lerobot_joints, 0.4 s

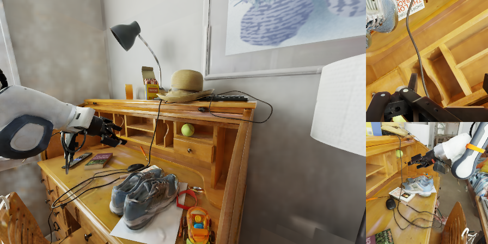R joints -30 8 17 -155 -17 223 35, 582 -55 263, 86 3 -51, 24 86 45, 87. Camera 311 -596 437, 78 59 -19, 61 -80 1
{"j1.pos": -29.9, "j2.pos": 8.4, "j3.pos": 17.1, "j4.pos": -155.3, "j5.pos": -17.3, "j6.pos": 223.3, "j7.pos": 34.9, "grip.pos": 99}

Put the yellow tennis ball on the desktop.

{"j1.pos": -37.3, "j2.pos": 16.9, "j3.pos": 8.9, "j4.pos": -140.4, "j5.pos": -32.9, "j6.pos": 226.0, "j7.pos": 21.6, "grip.pos": 100}
